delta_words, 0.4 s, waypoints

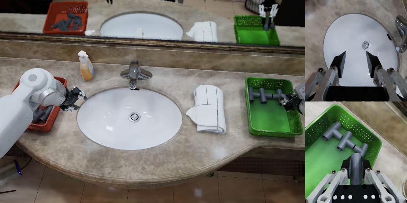R 541 890 616, 5 72 69, 84 -41 37, 23. L -276 858 566, 15 89 42, 66 -41 63, 42. Camera 1001, 0 83 56, 100 0 0

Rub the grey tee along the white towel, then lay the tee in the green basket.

R right 0 tipaway 0 close 7 L left 143 down 17 away 10 tipnear 3 ccw 10 tipleft 9 open 1
